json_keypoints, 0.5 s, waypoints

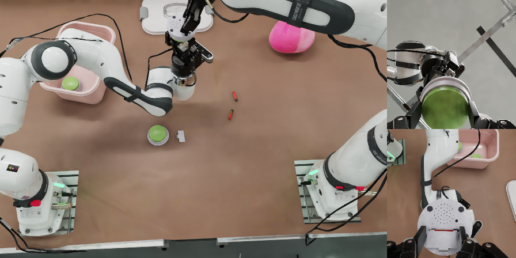R 342 -28 494, 3 36 -93, 99 -17 -3, 48. L 346 -14 444, 0 -4 100, 73 68 2, 66. Camera -272 -23 1195, 39 -1 -92, -5 -100 -1
{"right": {"points": [338.3, -71.3, 606.0, 308.4, -22.3, 495.3, 375.3, -33.5, 493.1]}, "left": {"points": [345.4, -9.5, 324.1, 377.1, 15.1, 445.0, 314.4, -43.3, 443.0]}}

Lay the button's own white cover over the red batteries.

{"right": {"points": [340.2, -68.2, 606.8, 330.6, -22.2, 495.5, 358.0, -26.8, 494.6]}, "left": {"points": [344.2, -11.1, 324.1, 361.7, -0.3, 444.6, 327.6, -31.8, 443.4]}}
